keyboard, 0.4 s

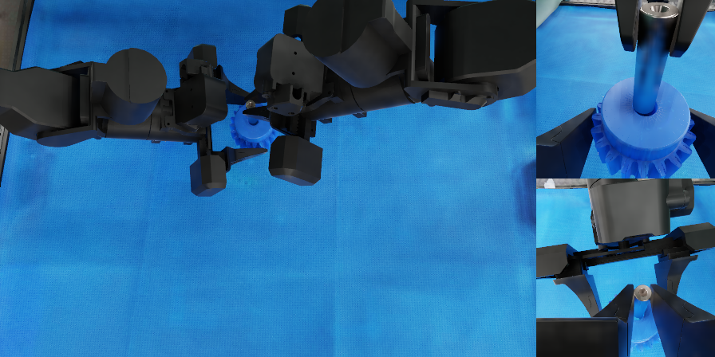R -27 464 187, -77 63 8, 10 -1 99, 10. L -28 535 189, 88 47 9, 10 0 -100, 62. Camera 633, -2 98 21, 100 2 0

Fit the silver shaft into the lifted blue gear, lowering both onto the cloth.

R> d2 f2 x10 L> x41
